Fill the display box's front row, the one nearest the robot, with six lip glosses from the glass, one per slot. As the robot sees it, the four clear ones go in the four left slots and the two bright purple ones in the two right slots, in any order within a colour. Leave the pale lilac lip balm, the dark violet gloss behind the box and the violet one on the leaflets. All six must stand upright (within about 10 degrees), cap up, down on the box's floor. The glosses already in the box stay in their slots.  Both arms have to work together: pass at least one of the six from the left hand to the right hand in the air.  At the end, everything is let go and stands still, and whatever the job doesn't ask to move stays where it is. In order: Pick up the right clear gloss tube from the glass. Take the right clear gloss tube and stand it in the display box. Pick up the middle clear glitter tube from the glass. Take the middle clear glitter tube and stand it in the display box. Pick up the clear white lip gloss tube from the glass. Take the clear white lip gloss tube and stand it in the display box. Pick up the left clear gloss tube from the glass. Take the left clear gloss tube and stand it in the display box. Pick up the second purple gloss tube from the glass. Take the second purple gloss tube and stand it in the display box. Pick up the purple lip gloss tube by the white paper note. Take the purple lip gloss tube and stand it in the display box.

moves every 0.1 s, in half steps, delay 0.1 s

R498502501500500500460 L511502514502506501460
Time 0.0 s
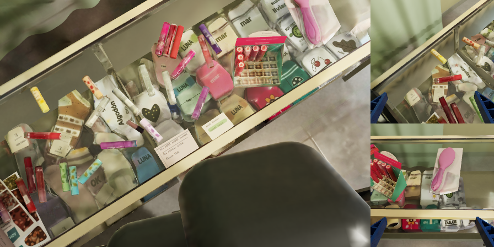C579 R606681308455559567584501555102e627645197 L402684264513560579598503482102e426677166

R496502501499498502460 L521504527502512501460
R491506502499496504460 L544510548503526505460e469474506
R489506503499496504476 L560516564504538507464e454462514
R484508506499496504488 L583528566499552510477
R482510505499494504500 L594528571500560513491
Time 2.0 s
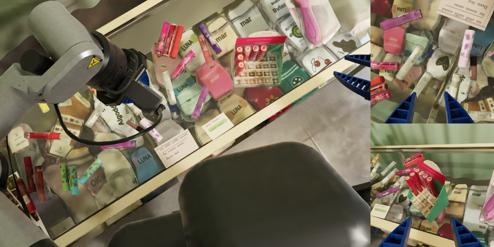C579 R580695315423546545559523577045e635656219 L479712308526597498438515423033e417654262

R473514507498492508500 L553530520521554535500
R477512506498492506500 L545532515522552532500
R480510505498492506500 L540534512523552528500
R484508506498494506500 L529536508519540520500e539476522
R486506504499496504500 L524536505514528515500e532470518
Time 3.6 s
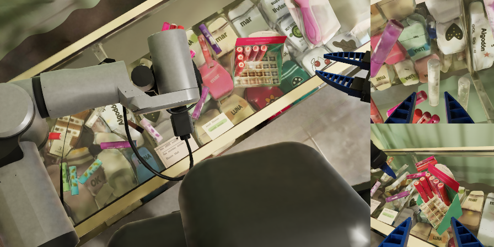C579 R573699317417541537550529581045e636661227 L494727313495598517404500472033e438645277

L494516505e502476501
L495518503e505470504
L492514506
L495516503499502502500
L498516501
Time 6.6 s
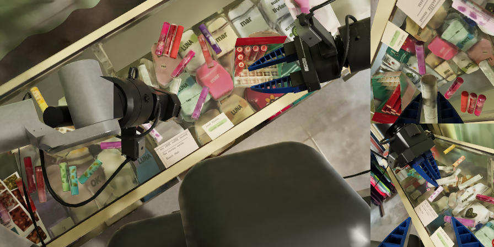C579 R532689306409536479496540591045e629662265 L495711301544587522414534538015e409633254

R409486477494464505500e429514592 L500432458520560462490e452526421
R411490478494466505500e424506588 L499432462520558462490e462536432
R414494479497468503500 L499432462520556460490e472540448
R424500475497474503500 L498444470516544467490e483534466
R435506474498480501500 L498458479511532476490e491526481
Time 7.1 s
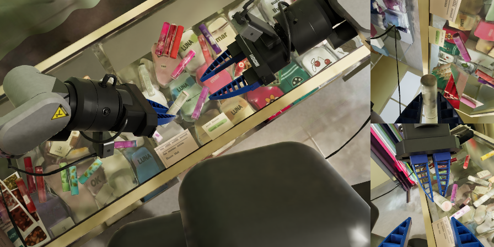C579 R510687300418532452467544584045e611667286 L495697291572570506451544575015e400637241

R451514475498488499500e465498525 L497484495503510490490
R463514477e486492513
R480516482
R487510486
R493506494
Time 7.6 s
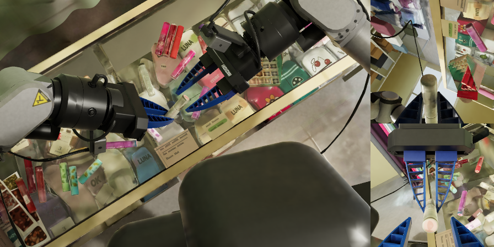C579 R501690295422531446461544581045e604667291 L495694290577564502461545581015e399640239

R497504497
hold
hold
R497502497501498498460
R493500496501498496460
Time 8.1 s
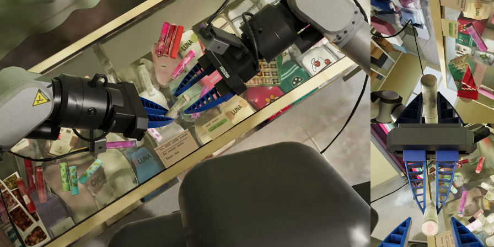C579 R500690294422531445461544581038e603668291 L495694290577564502461545581015e399640239

R495498496501498498470
R498498499500500500485
R498498499500500500485
R498498499500500500485
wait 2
L501500498500500500518
L501500498500500500518
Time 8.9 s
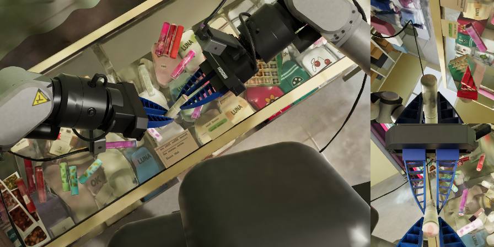C579 R500690294423533445461545580015e603667291 L495694290577564502461545581017e399640238

R507498504 L494494500500500500513
R515500506 L485490502
R532502518503510490490e539462495 L477494508496492505500
R546504526506520481490e560444486 L471500512495486509500
R560508530508530467490 L471510521494476515500
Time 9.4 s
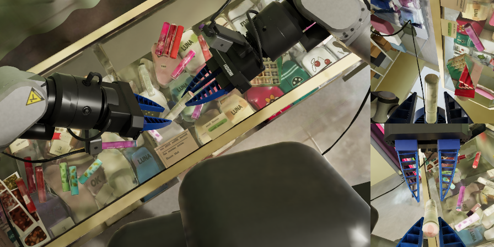C579 R504690296422536449467546583015e607662290 L492692290576565503458546578031e399638237

R565508534509538461490 L471520527490466520500
R569506535512542458490 L478534533486458525500
R570506533514544454490 L482544541485450529500
R570504531514544452490 L486548540487452530500
R568502532512544453490 L488550540485450529500e527506558
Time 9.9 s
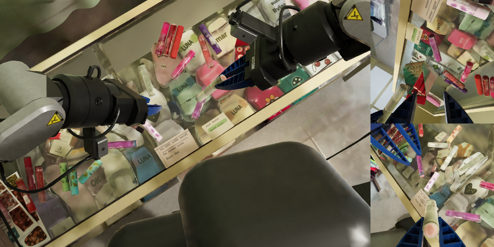C579 R520692306430569483519542589015e623641283 L486700299556581520423541548031e401633240

R568502532514544454490 L486552540485450531500e535516571
R568502532514542452490 L488552542485450531500
R556510529512536460490e485488514 L487550544485450531500
R544520528509530469490 L486550542485448531500
R527542516505520485490 L488550540486454527500
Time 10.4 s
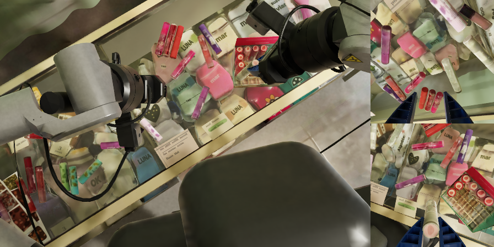C579 R538695315463592514566516574016e624629281 L482714309520595524402521498031e412636259

R513562512504512495490 L489550536486458525500
R505574504499506502490 L488544528490466520500
R499576498496500507490 L491536522494476515500
R499558496496498505490 L492526514495486509500
R502542499497500503490 L493516508498494506500
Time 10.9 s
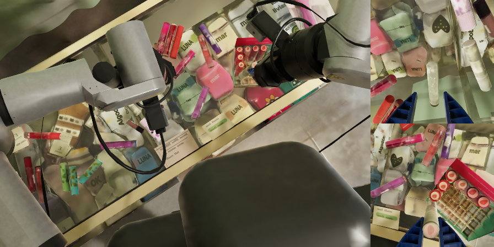C579 R539708318465592519571513569016e623634282 L480725316497599517405503468031e427640272

R500520500 L493508504e509488505
R504508499 L495504503e504486501
L494498505
L497500503
L497500503
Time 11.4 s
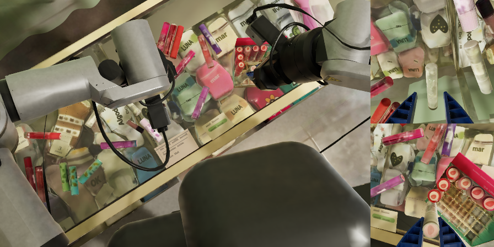C579 R539713318463591518571515569016e624636282 L480727317494599516406500466031e430639274

L497500503
L495500503
L498500501
hold
L495500503
L495500503
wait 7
R494508498 L499502502
R490514497501500502490 L499504502
R493516496 L499508504
R498516493 L501512504
R499514498 L499512504e507490504
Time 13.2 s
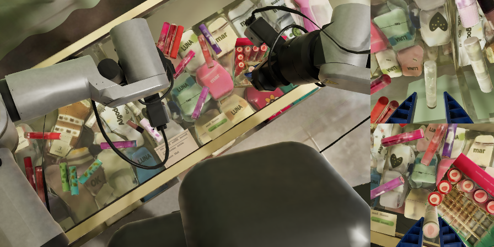C579 R538715318462591518571515569016e624637282 L479728318494598516406500465031e430639274

R499514498 L499512502e507488504
R500514500 L499510504
R501514498 L501512504
R502512499 L499512504
R502512499 L498512501
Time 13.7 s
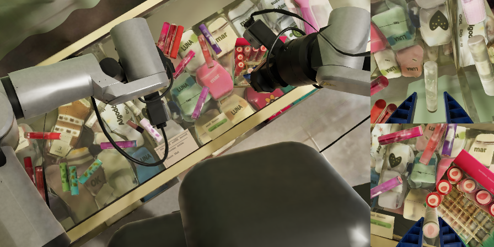C579 R538718318462591518571515569016e624639282 L479730319494598516406500465031e431639274

R502510499 L500514500
R501508498 L502514499
R499506498502500494490 L501514496
R496506499501500490490 L501514496
R488502497500500487490 L501514498
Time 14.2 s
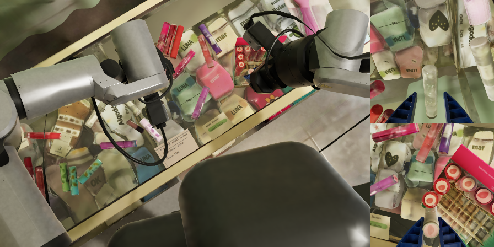C579 R539720318465592519572513569016e622640283 L479733320494598516406500466031e432640275

R487500500500500485490 L502514499
R485500500502498486490 L501514498
R485502500502500486490 L501514496
R488502499502500486490 L501512496
R489500501501500488490 L503508497
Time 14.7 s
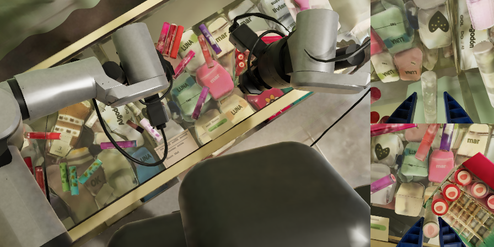C579 R536721318477595519573504568016e615644291 L479736320494598516406500466031e432642275

R492500500500498492490 L502506499
R494500500e483482514 L501504498
Re491480508
hold
hold
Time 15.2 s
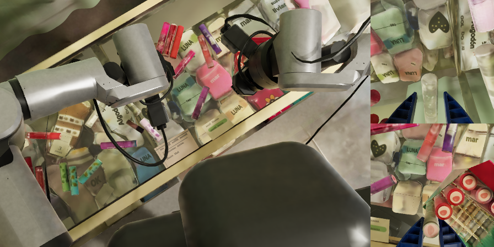C579 R535721317482596519573500569016e610643294 L479737320494598516406500465031e432642275

hold
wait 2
R500500500501502498517 L500500500500502500469
R500500500501502498517 L500500500500502500469
R500490500500498500513 L500500500500500500484
R500478500 L500498500500500500486
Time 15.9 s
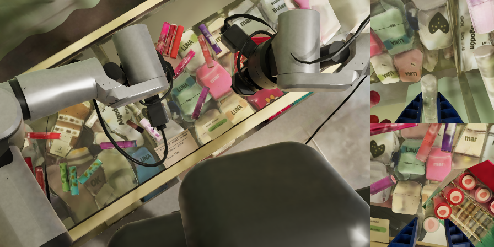C579 R535721317483596520574499568030e610642294 L479737319494599516406500466015e432643275

R494462500501496504500e507462496 L502488499500500500486
R488452497499490510500e515456490 L503478497500502500486
R481452492497482518500 L508456488504510495490
R472454488496476526500 L510442480507520490490
R469460485494474534500 L519432470512536481490
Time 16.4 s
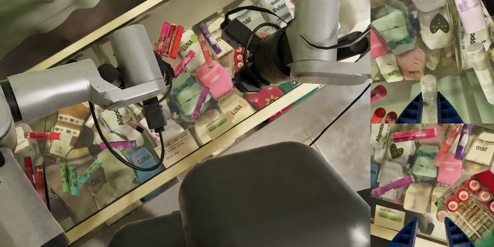C579 R531711315470595514565509576031e614635291 L480731317498598518404503471015e428639272

R468466482492472535500 L524430461516548473490
R469470485492472535500 L526432454518556468490
R468470482492470535500 L525438449518560466490
R468470482490470535500 L524438449518560466490e427506410
R465470484489472536500 L524438449518560466490e441514416
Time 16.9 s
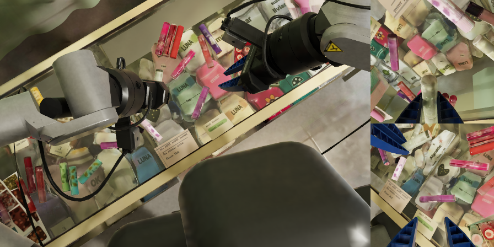C579 R522702309442582496536530588031e621635285 L486715308531592525405527517015e410633257

R465470484489472536500 L525438451519558464490
R466472480490470535500 L524442453516554465490
R480484490494484519500e488546507 L515458471511536476490
R478482489494484521500e483550509 L514460475513534477490
R469470478490472533500 L516456465514544475490
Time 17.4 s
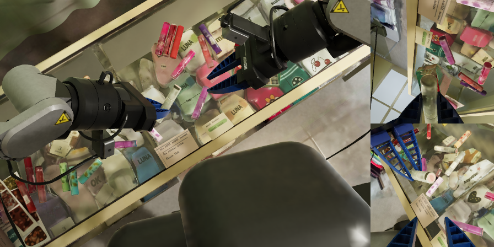C579 R514695305426561474503543590031e619645286 L492702296564576514436543563015e400636241

R464472479490470535500 L512464472508532481490
R463472479490470535500 L511474484506520487490
R463482477492476529500 L507488492504512493490e500518500
R463492477494482521500 Le500514500
R468502476497490512500
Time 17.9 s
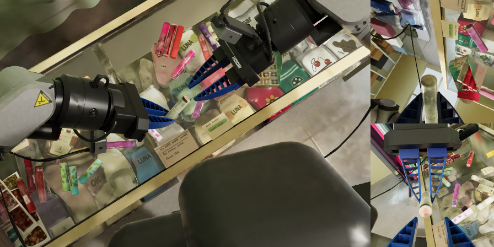C579 R505688298421534449466545583031e608660291 L495694289576564501461544581015e399641239

R470512474498496506500
R480514477
R489512482e497496503
R494508492e501492504
R499504496
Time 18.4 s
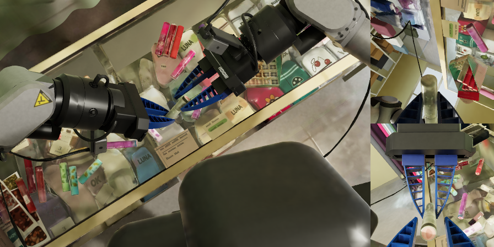C579 R499690294421530446461544581031e605663292 L495694289577564501462544581015e399641239

hold
hold
R501498496503498497469
R504498495504496495469
R501498496503498497483
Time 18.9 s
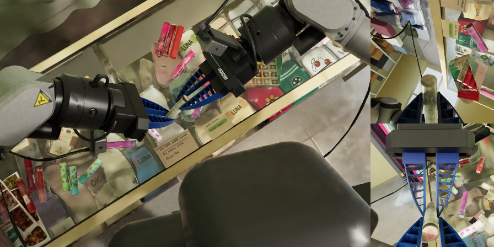C579 R499690293422532446461544581017e605662293 L495694290577564501462544581015e399641239

R501500498501498498484
R501500498500498500484
R501500498500500500484
hold
hold
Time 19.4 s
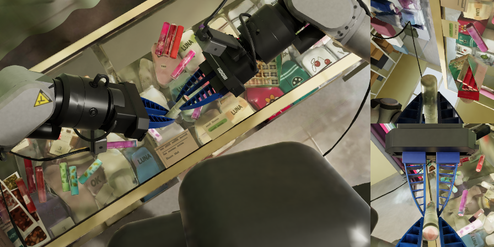C579 R499690293423533446462544581017e605661293 L495694290577564501462544581015e399641239

hold
hold
L500500500500500500518
L500500500500500500518
R508500502 L491494502500498500513
R517502507501500498490 L483488501
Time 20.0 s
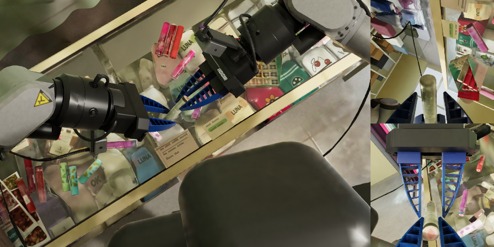C579 R500690293423533445461544581017e606661293 L495694289577564501461544581031e399641238

R536504521509502490490 L474490505496488505500
R552504530515506484490 L468494509491478508500
R572502540526508474490 L467508513490464514500
R586506546535510466490 L465522519486450519500
R595504553540512462490 L470534518481444522500
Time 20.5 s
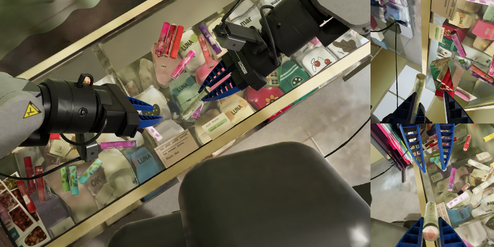C579 R513692300428552455472538588017e613651290 L487694292569571513440547565032e398635234

R597504554542514458490 L473542519481438523500
R595502553542512456490 L475546520480436525500
R594504551542512458490 L472548523479432527500
R575520541534510468490 L472550525477426529500e523526569
R559534534527508479490 L469552528476422531500e535540587
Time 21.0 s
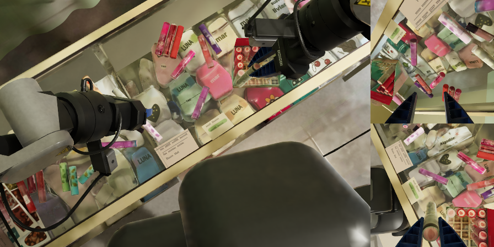C579 R538694313451586488493509599017e623633283 L479705296542587527409539515032e400632238

R536554521514504494490 L470552533476418531500e547542601
R519570512505502504490 L471550533478420531500e563536606
R512574503500502508490 L477548529479430527500e569526598
R504568501499502510490 L481546522481442523500
R503552503498502508490 L482544518484454518500
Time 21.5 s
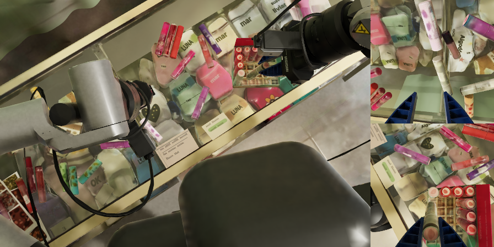C579 R544708318451587499496498600017e627633278 L471719302500598521416512447032e412639259

R502536499 L488540511488466513500
R500516500 L492528506493480508500e530486526
R500506500 L499520504497492503500e520474516
L499506504
hold
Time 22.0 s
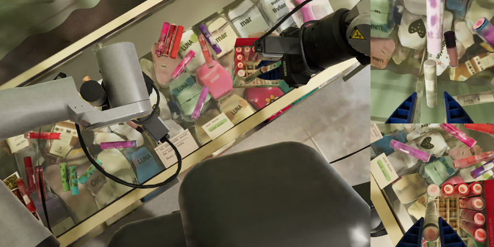C579 R544714318449586498496500600017e627636278 L468727305488598513430500429032e421640268

hold
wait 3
R498506501501500502490 L502502501
R496512501501502504490 L499506502
R497516497 L497508503
R499514498 L494512505e509476505
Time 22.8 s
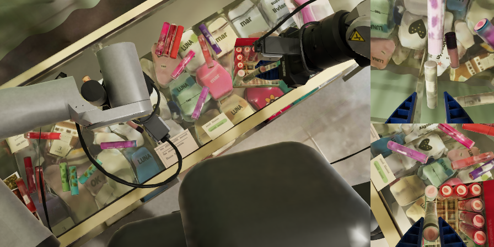C579 R543716319448585500497499600017e627636278 L469727305488599513430501429032e422639268

R498510499 L496512505e510472507
R500510500 L492508506
R500512500 L496510505
R500514500 L496512505
R502512501 L495512503e507490504
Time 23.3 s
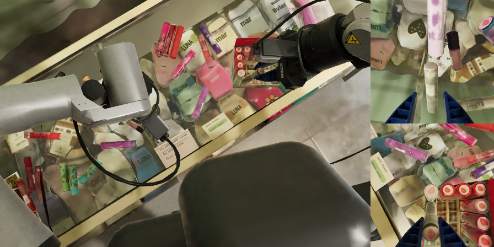C579 R543719319447585500497499600017e627638278 L468730306488598513430501429032e423637269

R506510500 L495512503e507488504
R504508499 L497510503
R502504499 L499510502
R498502499500500494490 L499510502
R494502500500500487490 L498512501
